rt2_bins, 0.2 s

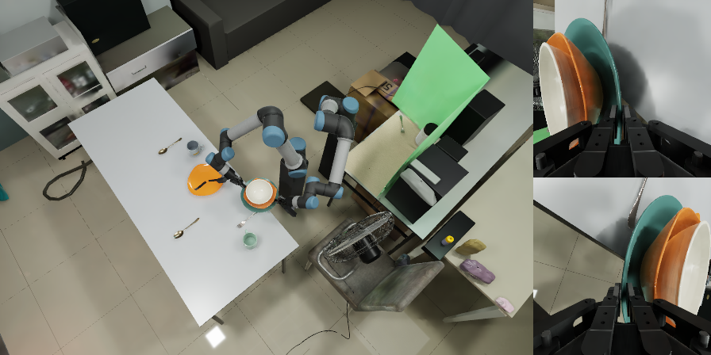R -174 561 72, 69 34 -64, 57 29 76, 7. L 53 662 78, -71 -28 -64, 60 24 -77, 6. Camera -797 1162 2086, 35 -29 -89, -64 -77 -1

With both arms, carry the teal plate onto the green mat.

0 125 123 128 128 129 133 254 123 126 128 128 128 132 255
